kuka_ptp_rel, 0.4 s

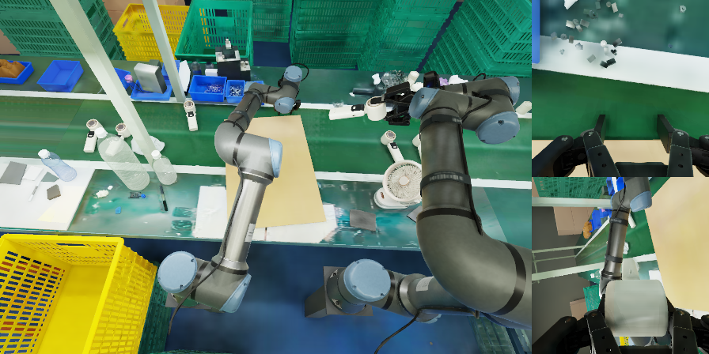R joints -105 -84 -98 -93 155 -4, 449 -289 456, 20 88 -43, -15 -41 -90, 55. L joints -104 -157 -37 -63 96 -23, 871 -55 7, 24 4 -97, 14 -99 0, 58. Camera -156 34 1023, 52 0 -85, 4 -100 3

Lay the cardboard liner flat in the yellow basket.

R: GRIP(14.4)
L: PTP_REL {A1 -0.30, A2 1.76, A3 -3.55, A4 1.76, A5 0.06, A6 -0.29}
